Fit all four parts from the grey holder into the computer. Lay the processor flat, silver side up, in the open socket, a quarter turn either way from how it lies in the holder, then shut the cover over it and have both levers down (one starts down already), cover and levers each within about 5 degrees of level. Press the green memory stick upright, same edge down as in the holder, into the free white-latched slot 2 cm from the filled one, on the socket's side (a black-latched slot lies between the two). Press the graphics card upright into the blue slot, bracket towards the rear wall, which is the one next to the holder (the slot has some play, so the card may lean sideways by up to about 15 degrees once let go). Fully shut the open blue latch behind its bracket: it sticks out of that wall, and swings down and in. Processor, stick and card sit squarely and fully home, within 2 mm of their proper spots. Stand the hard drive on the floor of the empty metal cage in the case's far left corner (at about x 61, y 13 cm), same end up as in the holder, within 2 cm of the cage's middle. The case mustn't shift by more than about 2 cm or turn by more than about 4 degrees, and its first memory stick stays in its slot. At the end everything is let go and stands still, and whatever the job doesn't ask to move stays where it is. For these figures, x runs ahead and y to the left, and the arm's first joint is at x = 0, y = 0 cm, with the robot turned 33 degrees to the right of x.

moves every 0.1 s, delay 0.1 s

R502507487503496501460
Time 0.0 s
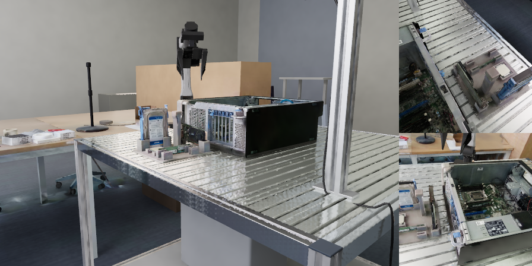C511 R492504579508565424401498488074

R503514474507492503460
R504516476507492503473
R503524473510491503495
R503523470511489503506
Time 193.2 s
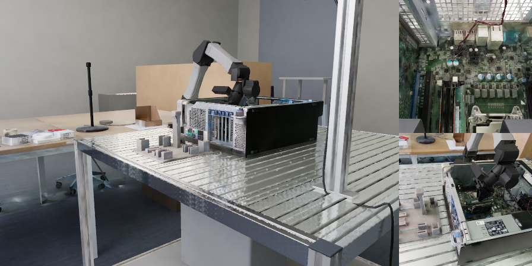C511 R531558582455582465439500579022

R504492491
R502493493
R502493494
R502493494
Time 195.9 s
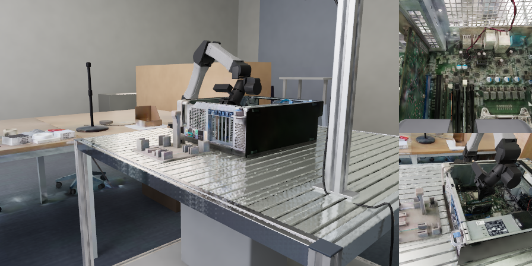C511 R532556580455582464439502580000

R497502498
R497502498
R497502498
R497502498
R498502499
R499502500
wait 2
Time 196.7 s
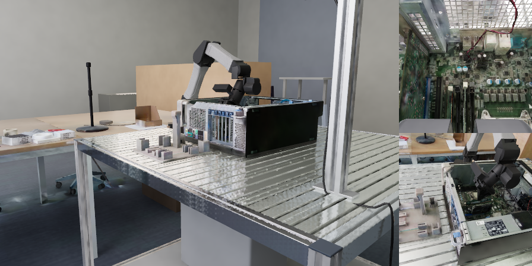C511 R532556579455582464439502579000

R499502501
R499502501
R499502501
R499502501
R499502501
R499502501
R500502502
R501502503500499500500
R501503503
R500503503
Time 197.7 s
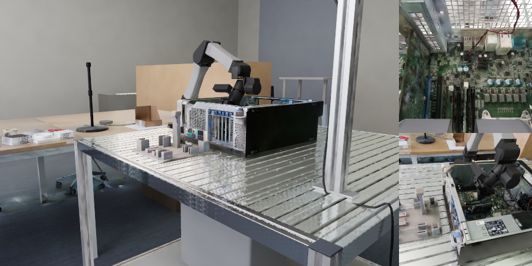C511 R532556579455582463439502579000

R500504503499499501500
R501504503
R501504504
R501504504
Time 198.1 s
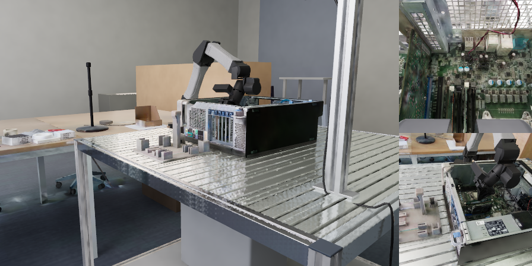C511 R532556579456581462438503578000

R501505504500500502500
R501505504
R501505503
R500506503
R501506503499500502500
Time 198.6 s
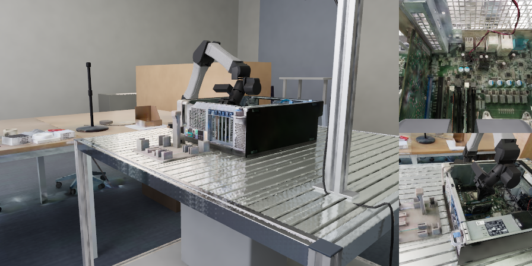C511 R532556579455581461438503578000

R501506503
R501507503
R501507503
R502507503501502501500
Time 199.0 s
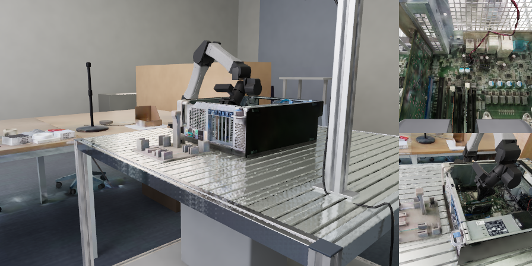C511 R532556579454579460437503578000

R502507503
R503507502
R503507502
R503508502
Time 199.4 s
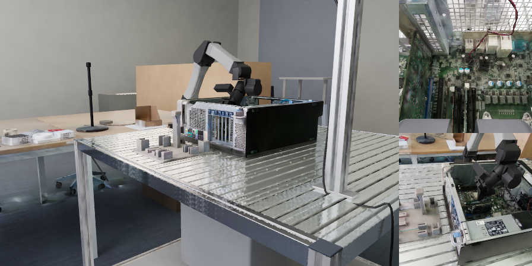C511 R532556579453579459438503578000

R504508502
R504508503
R504508503
R504508503
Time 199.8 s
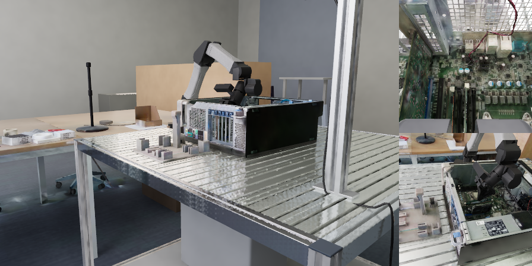C511 R532556579453578459438503578000

R504508502
R503508502
R504508502
R504508503
R504508503
R504508503
R504508503
R504508503
R504508502
R504508503
R502507502
R500507501
R500506501503502499500
R500506501503502499500
R500505500503502499500
R499504500503502498500
R499504500504502498500
R498503500504502498500
R498503499504502497500
R498502499504502497500
R498502499504502498500
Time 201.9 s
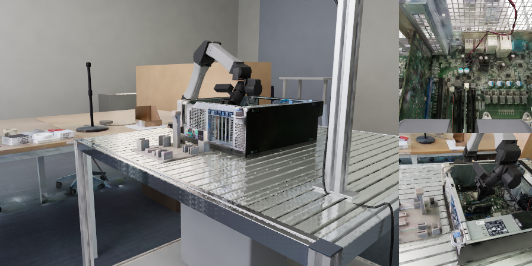C511 R532556579453579460438503578000

R498501499504502498500
R498501499503502498500
R498501498503501499500
R498501498503501499500
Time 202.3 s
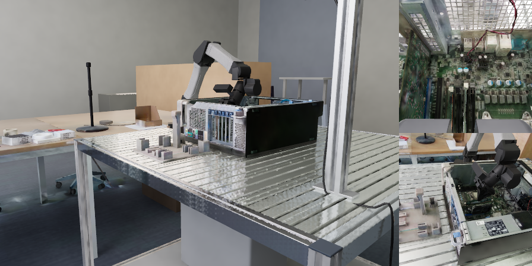C511 R532556579454580461439503579000

R499501498503502499500
R499501498
hold
hold
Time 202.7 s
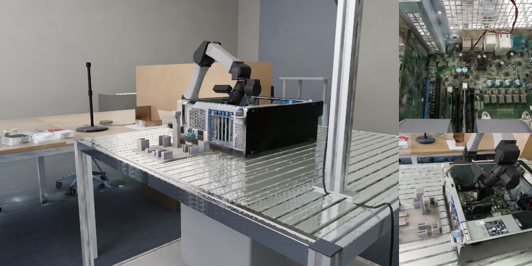C511 R532557579454581463440502580000

hold
hold
hold
hold
